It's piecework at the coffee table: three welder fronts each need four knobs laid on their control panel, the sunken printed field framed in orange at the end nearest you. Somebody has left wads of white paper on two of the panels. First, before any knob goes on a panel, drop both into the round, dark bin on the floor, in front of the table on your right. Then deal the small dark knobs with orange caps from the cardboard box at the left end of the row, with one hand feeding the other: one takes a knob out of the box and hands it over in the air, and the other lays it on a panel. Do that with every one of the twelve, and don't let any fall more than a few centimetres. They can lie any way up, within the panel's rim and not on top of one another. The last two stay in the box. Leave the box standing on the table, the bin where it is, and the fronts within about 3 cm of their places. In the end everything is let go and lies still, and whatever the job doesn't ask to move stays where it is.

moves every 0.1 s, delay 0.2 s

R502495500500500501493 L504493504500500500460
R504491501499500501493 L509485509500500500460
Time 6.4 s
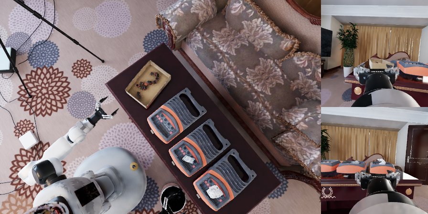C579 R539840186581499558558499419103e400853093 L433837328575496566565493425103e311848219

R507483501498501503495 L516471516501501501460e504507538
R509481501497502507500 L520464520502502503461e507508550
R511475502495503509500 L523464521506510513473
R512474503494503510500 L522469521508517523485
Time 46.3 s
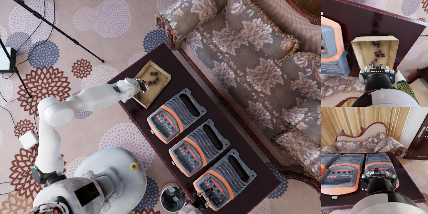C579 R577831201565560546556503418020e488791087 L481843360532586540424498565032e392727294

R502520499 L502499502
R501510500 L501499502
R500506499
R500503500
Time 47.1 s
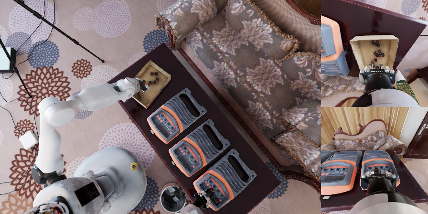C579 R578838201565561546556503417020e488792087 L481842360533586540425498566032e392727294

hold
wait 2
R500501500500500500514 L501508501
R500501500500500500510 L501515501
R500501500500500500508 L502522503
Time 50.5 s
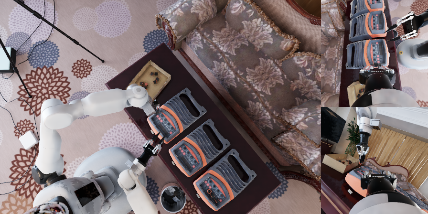C579 R506815281557508582576455452039e508806143 L499824305530594487425515435019e393725292

R499500502 L515487456486484498490
Re502489503 L512489464492492499490
Re503487503 L509492473497497499490
R501497500 L505495484e505489489
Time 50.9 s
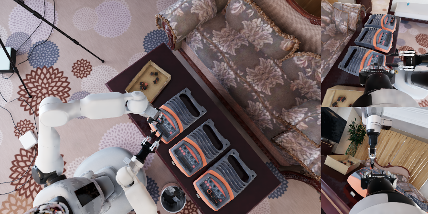C579 R505817282557509582576456452039e508806148 L505819289538590477444502417019e391726293

L501497491e503491490
L499499498
L499500496
L500499495
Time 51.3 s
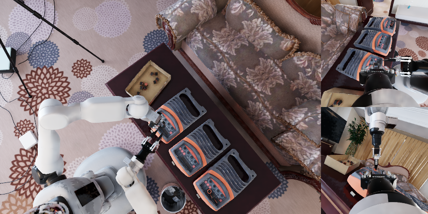C579 R505816283557509582576455452039e508803148 L506818286538590478445503416019e392724291

L500499497
L500499497
L500499497
L500499497
L500499497
L500499497
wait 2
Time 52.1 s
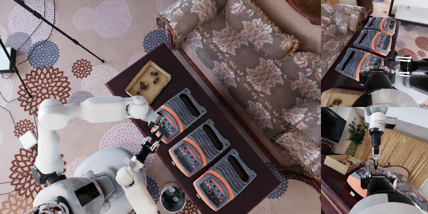C579 R505816282557509582575455452039e508803148 L506818285538590477445502416019e392723291

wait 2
R506503509
R511506518
R514507519
R513506517 Le505491489
R508503509499500500469 Le505491489
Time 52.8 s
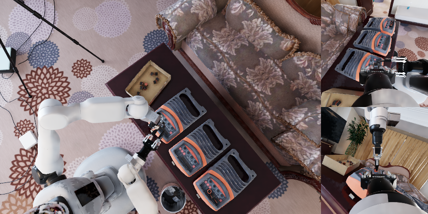C579 R508818288557509582576455452039e508803151 L506818285538589477445502416019e392723290

R503501503500500500469 L499501502
R501500500500500500477
R500500500500500500488
R500500500500500500488
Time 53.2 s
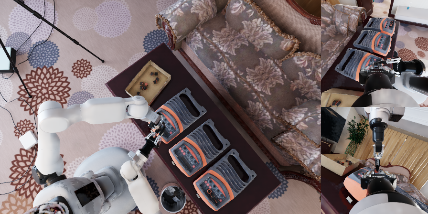C579 R510818290557509582575455452021e508803152 L506818285538589477445502416019e393721288

R499500500500500500488
L500500501500500500514
L500499501500500500513
R504505496 L496496506500500500510
R509510492 L493492511e496493495
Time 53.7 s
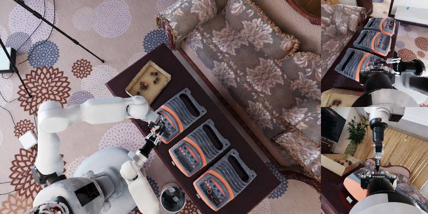C579 R510818290557509581575455452021e508803151 L506818285538589477445502416028e392721288

R521511475500501502490 L487499530502501501500e496497499
R528508462499502503490 L483507544503503502500
R536503450499507509490 L479517558506507506500
R537501446499510515490 L478520564509511509500
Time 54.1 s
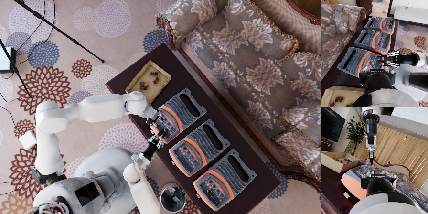C579 R518822281558510581576456451021e508802142 L501818294536590476442502418030e393721288

R538494445500511517490 L479520566511513509500
R539493445500512517490e489498452 L479519566511513509500
R539492446500513517490e487498456 L479519566511513510500
R539495446500513518490 L479519566511513510500e523531511
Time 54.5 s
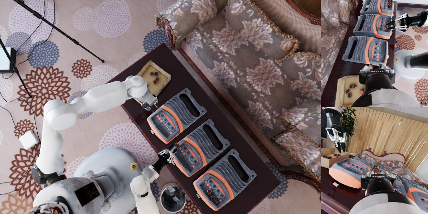C579 R534824259566528570575473440021e505799122 L491826318520596482428502431030e399729291

R540494445500512517490 L479519567511514510500e522534512
R542492445499513516490 L480519565511513509500
R544493444499513516490 L482518560510510508500
R544492445500513516490 L484516552507508506500
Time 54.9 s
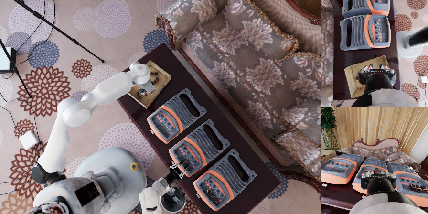C579 R548826236566548557569491428021e500795106 L481835344503600494415500448030e408741295

R543496446500511512490 L488514538504504503500
R541498451500507507490 L492511527
R534511460500504504490 L496505514
R529518468 L498502506
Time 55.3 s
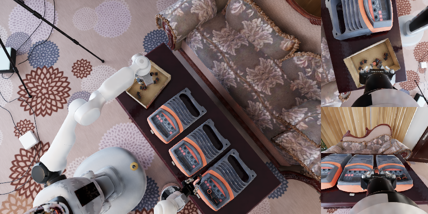C579 R563826215563561548559502419021e494791096 L476841359497600500411498455030e413751298

R518527482 L500499502
R512531490
R505526498
R503520499
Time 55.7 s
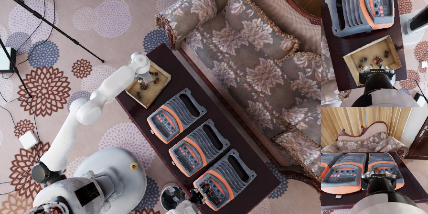C579 R572834208564560547558503418021e490791090 L476841360498600500411498454030e413753298

R501510500
R500505500
hold
hold
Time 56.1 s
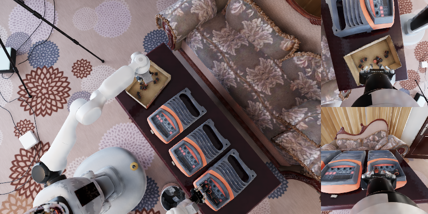C579 R573838207564561547557503418021e490792090 L476841360498600500411498454030e413753298

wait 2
R500501499500500500514 L501508499
R500500500500500500510 L503516498
R500500500500500500508 L504524497
L503527497
